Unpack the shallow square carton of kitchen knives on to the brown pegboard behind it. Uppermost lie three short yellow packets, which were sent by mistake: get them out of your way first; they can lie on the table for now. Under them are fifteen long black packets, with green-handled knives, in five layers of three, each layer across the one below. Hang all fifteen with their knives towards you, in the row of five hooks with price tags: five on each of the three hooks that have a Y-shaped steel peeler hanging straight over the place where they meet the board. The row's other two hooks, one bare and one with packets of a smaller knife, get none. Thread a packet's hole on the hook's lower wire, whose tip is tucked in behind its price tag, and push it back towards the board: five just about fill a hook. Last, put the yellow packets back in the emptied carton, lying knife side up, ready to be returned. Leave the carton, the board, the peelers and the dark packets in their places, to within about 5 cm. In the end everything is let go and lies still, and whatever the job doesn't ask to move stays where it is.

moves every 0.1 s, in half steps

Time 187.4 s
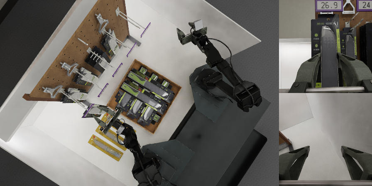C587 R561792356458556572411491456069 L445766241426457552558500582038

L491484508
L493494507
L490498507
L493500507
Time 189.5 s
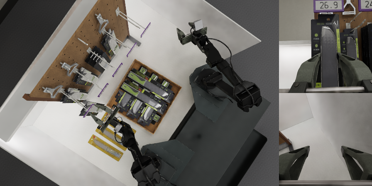C587 R561792356458556572411491456069 L442764243427456552557501582038

L487506509
L483508511
L482510512
L477508515
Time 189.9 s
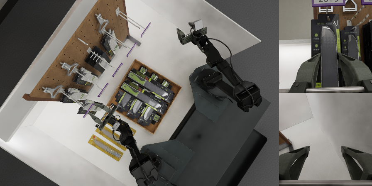C587 R561792356458556572411491456069 L439765245427456552557502582038

L475508517
L473506520501502502490
L470502520502502503490
L465500523505502504490
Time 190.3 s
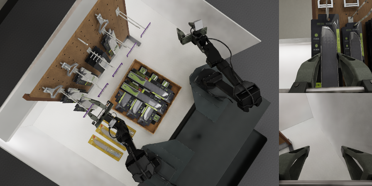C587 R561792356458556572411491456069 L434767249428455552557503582038

L463498524505502504490
L467498522
L472498519504500502490
L479498516
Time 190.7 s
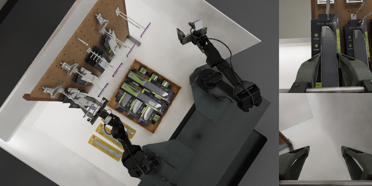C587 R561792356458556572411491456069 L428767253429453552557503582038

L482498512
L485498510
L486498507503500501490
L487496509
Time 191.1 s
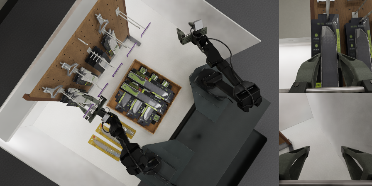C587 R561792356458556572411491456069 L426767255429452551557503582038

L488498508
L492498506503502501490
L493500504
L496498501
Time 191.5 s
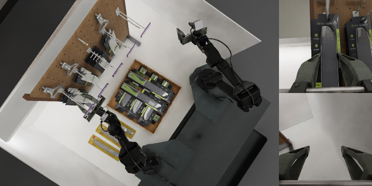C587 R561792356458556572411491456069 L424767256430451551557503582038

hold
hold
hold
L499498498503500498517
L499500498502500499517
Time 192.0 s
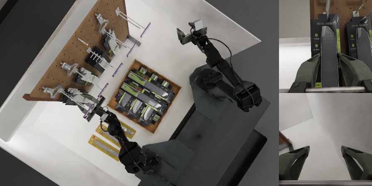C587 R561792356458556572411491456069 L424767256429451551558502582045

L500498500502500499514
hold
hold
hold
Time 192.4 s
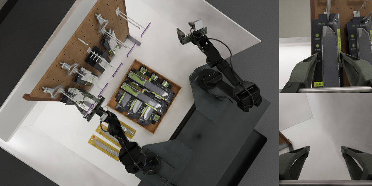C587 R561792356458556572411491456069 L424767256429451551557502582053

hold
L518502488
L538504477
L556512487493510504500
L567518504486520507500
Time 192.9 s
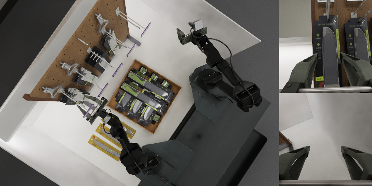C587 R561792356458556572411491456069 L429769253431451553559504580053

L569528521478528510500
L567530532474534512500
L564532535476536514500
L557532532474536515500
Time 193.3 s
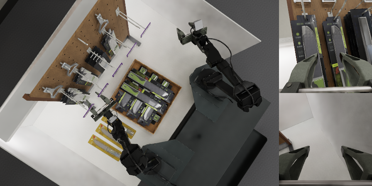C587 R561792356458556572411491456069 L440773260448455572574518565053

L556538530473536513500
L556546527472536512500
L556550523472536512500
L555552521470536513500
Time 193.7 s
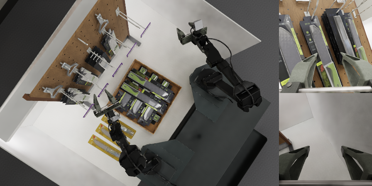C587 R561792356458556572411491456069 L450778265470463588584533543053

L553552518472536512500
L552552514472536512500
L553552511472536512500
L550548507473536513500
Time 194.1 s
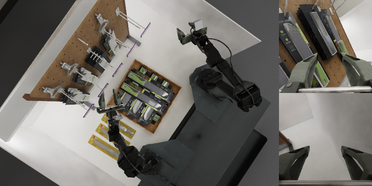C587 R561792356458556572411491456069 L460786268494477597588545517053

L547546505476536514500
L544544502474538512500
L540546500473536513500
L539544498474536515500
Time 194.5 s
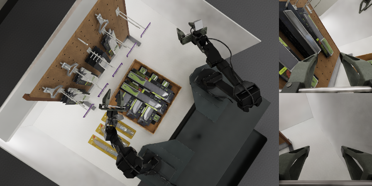C587 R561792356458556572411491456069 L468793268518492598584554489053

L538546496474536515500
L536546493474534515500
L535544491474534515500
L532544491472534516500
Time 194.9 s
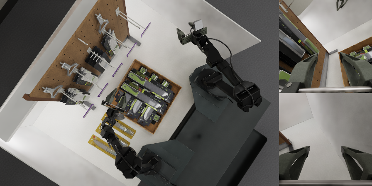C587 R561792356458556572411491456069 L475799267539510592572558463053

L531542492473534518500
L532544491473534518500
L536542493475534517500
L541542497474534515500
